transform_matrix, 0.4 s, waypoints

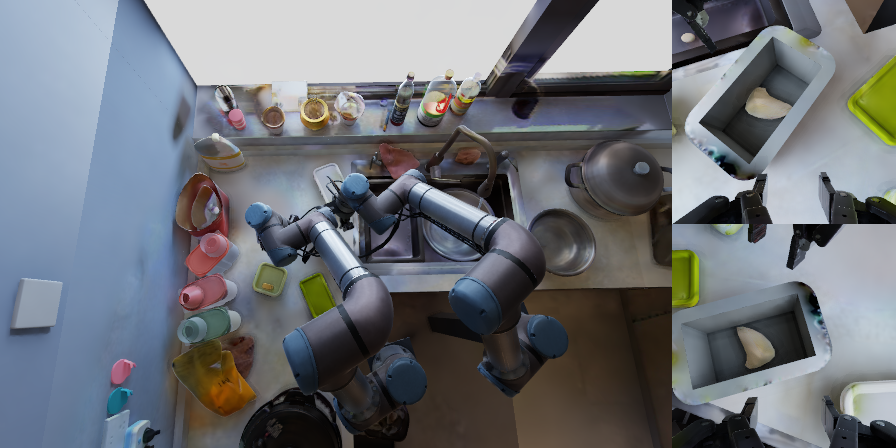R 553 245 113, -2 16 -99, 100 8 0, 59. L 524 415 104, -10 -24 -96, -84 55 -5, 48. Camera 238 345 1339, 24 -7 -97, -28 -96 0
right matrix: -0.082 0.996 -0.018 0.553 0.984 0.084 0.159 0.245 0.159 -0.004 -0.987 0.113; gripper: 0.059
left matrix: -0.539 -0.836 -0.104 0.524 -0.800 0.547 -0.245 0.415 0.261 -0.049 -0.964 0.104; gripper: 0.048

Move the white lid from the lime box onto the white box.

right matrix: 0.401 0.908 0.118 0.609 0.871 -0.418 0.258 0.183 0.284 -0.001 -0.959 0.108; gripper: 0.048
left matrix: -0.557 -0.818 -0.140 0.689 -0.795 0.575 -0.196 0.337 0.241 0.002 -0.971 0.113
